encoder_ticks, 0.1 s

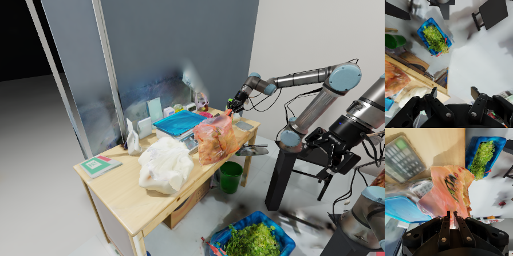R joints 52 -110 129 -123 -46 -70, 486 -293 210, 56 44 -70, -61 79 0, 11. L joints 72 -125 111 -102 -82 -17, 377 373 345, 46 -1 -89, -1 100 -1, 88. Camera 728 790 706, 0 -88 -48, -100 0 0
2639,794,3515,650,1524,1254,11,2864,622,3316,882,1112,1858,88

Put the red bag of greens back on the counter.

2639,794,3515,650,1524,1255,48,2864,622,3316,882,1112,1858,88
